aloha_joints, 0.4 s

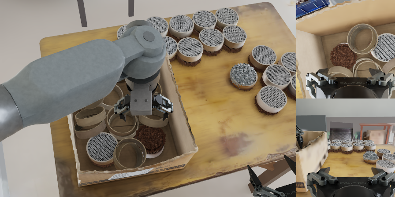R joints -98 58 72 133 43 -31 -22, 420 -334 163, 93 25 -28, 26 -97 1, 101. L joints 122 81 -90 -70 -22 -37 67, 539 -33 136, 2 -7 -100, -1 100 -7, 101. Camera 169 3 870, 51 -5 -86, -1 -100 6
[2.129, 1.422, -1.568, -1.228, -0.386, -0.644, 1.176, 1.00, -1.715, 1.019, 1.263, 2.325, 0.758, -0.549, -0.386, 1.00]

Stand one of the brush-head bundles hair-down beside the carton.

[2.198, 1.437, -1.633, -1.240, -0.319, -0.656, 1.201, 1.00, -1.715, 1.019, 1.263, 2.325, 0.758, -0.549, -0.386, 1.00]
